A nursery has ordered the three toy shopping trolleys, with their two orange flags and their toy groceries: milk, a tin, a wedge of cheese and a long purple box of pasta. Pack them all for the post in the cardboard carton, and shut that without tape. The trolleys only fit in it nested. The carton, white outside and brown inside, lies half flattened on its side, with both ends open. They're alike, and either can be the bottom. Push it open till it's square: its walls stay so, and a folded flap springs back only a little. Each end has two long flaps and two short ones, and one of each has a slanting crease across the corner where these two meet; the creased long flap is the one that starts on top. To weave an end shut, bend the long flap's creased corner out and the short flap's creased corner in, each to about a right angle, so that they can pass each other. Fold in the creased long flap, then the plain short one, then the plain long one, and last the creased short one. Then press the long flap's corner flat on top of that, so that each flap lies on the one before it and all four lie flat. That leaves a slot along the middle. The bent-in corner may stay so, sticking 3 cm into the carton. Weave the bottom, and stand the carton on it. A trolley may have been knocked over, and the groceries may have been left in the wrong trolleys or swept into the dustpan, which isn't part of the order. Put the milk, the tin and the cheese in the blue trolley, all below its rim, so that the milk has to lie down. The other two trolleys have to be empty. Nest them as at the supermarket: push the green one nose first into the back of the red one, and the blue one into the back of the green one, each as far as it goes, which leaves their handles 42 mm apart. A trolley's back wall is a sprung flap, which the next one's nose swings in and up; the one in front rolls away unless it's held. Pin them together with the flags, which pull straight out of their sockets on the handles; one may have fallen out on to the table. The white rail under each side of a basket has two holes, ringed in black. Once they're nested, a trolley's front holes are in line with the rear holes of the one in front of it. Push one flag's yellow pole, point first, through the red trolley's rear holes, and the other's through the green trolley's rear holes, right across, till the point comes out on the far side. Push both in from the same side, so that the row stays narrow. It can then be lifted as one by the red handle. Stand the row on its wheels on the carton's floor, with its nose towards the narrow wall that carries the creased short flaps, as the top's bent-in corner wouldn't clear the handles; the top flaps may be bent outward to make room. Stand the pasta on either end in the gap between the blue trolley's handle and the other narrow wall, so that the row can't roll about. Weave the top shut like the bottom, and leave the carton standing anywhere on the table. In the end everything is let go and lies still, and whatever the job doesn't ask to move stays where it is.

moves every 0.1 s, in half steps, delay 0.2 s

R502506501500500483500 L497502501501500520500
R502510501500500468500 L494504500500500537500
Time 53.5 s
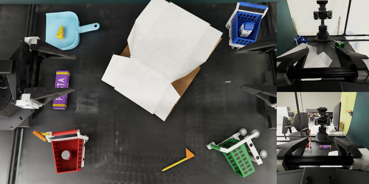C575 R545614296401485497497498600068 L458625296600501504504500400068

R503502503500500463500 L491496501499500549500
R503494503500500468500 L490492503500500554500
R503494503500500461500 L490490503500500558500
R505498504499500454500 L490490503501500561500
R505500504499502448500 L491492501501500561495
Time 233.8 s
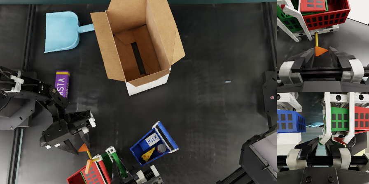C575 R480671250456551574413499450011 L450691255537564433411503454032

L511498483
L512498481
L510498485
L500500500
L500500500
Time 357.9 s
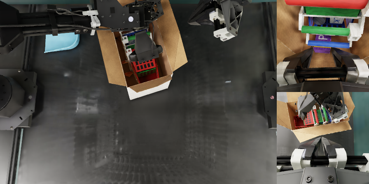C575 R527644338428570495492499600000 L490668358497584554404514474050

L500502500500500500494
hold
hold
hold
L500500500500500500506
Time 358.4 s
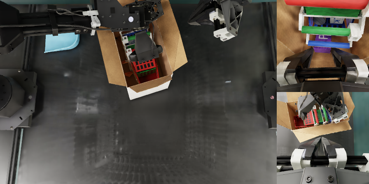C575 R527644338428570495492499600000 L490668358498584554404514474043

L500502500500500500506
hold
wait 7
L500478496
L500454494
L505412487
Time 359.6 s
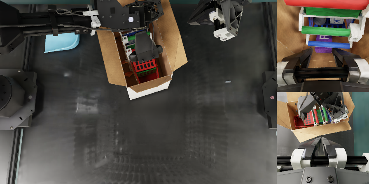C575 R527644338428570495492499600000 L489668358497584554404513474048

L513372479
L508366471498494484500
L500382463493488474500
L490412459487478462494
L482430460486472455494
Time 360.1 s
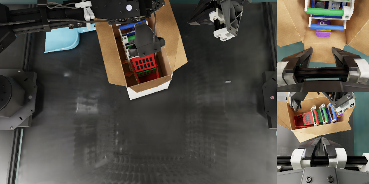C575 R527644338428570495492499600000 L488651355496586551406515469048

L472452458481466451490
L467468459477462450493
L462476461475458449490
L462480461475456451493
L461484458472456452490
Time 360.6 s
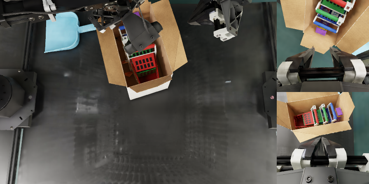C575 R527644338428570495492499600000 L483643346514590540429537441034

L464486455471456454493
L464486455470454456490
L465490458468454457493
L465492458467454459490
L466494461467454459493
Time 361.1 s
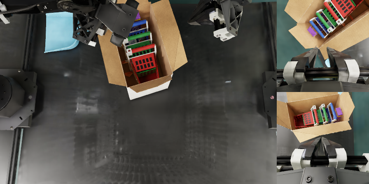C575 R527644338428570495492499600000 L474641336532590529470539413019

L466494461466454461492
L468494461464454460495
L470498462464454462490
L471502465463454463493
L483500478475472477500
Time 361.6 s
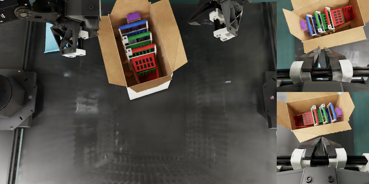C575 R527644338428570495492499600000 L465641327550584520518513403000

L495500491489488489500
hold
L505500498
L507500499
L504500500
